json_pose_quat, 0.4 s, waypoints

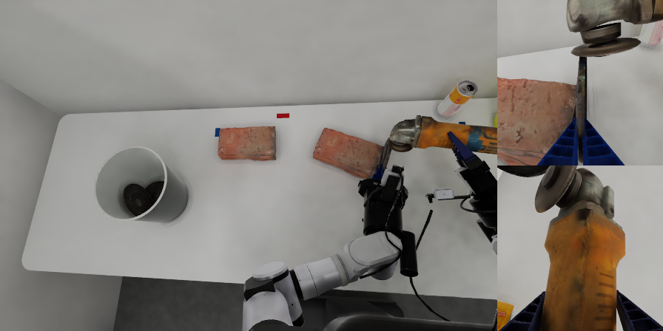R 467 -186 181, 85 52 9, -31 35 89, 65. L 421 -52 75, 91 -20 -37, -22 -97 -1, 6. Camera 152 197 924, 31 16 -94, 4 -99 -16
{"right": {"position": [0.467, -0.186, 0.181], "rotation": [0.503, 0.182, 0.648, 0.542], "gripper": 0.065}, "left": {"position": [0.421, -0.052, 0.075], "rotation": [0.058, 0.822, -0.096, 0.558], "gripper": 0.006}}

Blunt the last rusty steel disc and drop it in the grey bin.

{"right": {"position": [0.496, -0.202, 0.142], "rotation": [0.370, 0.383, 0.678, 0.506], "gripper": 0.023}, "left": {"position": [0.421, -0.047, 0.071], "rotation": [0.050, 0.825, -0.095, 0.555], "gripper": 0.000}}
